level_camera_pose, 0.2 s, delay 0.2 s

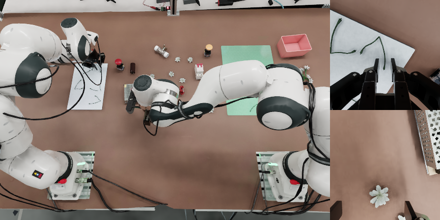R -100 1002 321, -1 100 -2, 19 2 98, 88. L -419 997 614, 0 100 0, 91 0 41, 23. Camera 1032, -3 94 33, 100 3 0
R475750330499600498519502598088 L395749404500600500591500541023

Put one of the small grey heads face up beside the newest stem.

R474755332500600500518500598088 L395749404500600500591500541022
